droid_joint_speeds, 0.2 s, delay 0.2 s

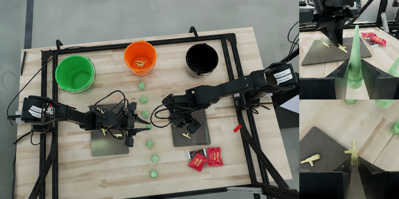R joints 3 91 50 -28 -12 -32, -45 -125 66, -21 35 -91, 81 59 4, 9. L joints -6 111 35 61 3 1, -64 -1 94, -17 -95 -27, -98 18 0, 17. Camera -194 -6 1035, 25 -2 -97, -11 -99 -1

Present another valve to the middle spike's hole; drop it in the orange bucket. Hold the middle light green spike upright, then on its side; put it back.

[-0.03, 0.01, 0.01, -0.03, -0.02, 1.21, 1.00, 0.00, 0.02, 0.00, 0.02, 0.00, 0.00, 1.00]
